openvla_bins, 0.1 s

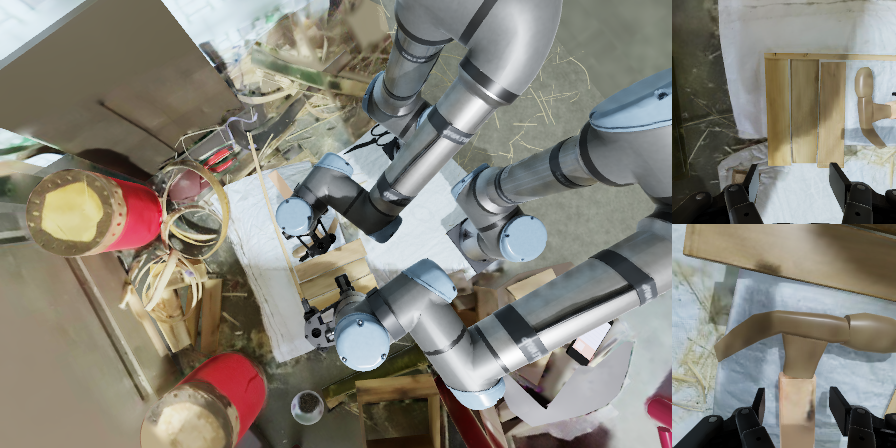R -83 -3 917, 0 4 100, -81 58 -2, 62. L 36 178 731, 0 4 100, -39 -92 4, 67. Camera 1024, 0 -4 -100

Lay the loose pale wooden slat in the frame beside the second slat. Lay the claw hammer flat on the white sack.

128 128 121 128 128 128 179 128 128 128 128 128 128 197
